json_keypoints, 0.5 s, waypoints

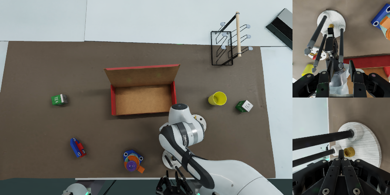R 246 -167 39, -78 -5 -62, 62 3 -79, 0. L 227 -116 218, 46 -7 -89, 11 99 -3, 36. Camera 458 11 882, 15 -2 -99, 1 -100 2
{"right": {"points": [340.4, -161.2, 113.8, 240.2, -167.1, 47.3, 252.5, -166.6, 31.6]}, "left": {"points": [171.6, -107.5, 323.9, 229.8, -88.2, 217.0, 223.8, -144.1, 218.4]}}

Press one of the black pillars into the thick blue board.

{"right": {"points": [340.4, -161.9, 106.8, 239.7, -168.6, 41.2, 252.0, -167.9, 25.3]}, "left": {"points": [173.8, -110.9, 317.2, 236.6, -89.0, 213.4, 230.9, -144.5, 213.3]}}
